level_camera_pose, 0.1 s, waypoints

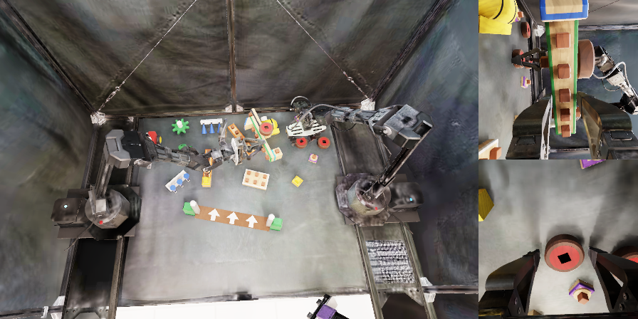R 255 1018 548, 0 100 -1, 98 0 19, 63. L 80 906 476, 93 -1 37, -1 -100 0, 31. Camera 1033, 0 91 42, 100 0 0
R564755387500600499598500519063 L520727369593499537499400500031

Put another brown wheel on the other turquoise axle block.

R564755387499600500598501520011 L520727369593500537499400501000
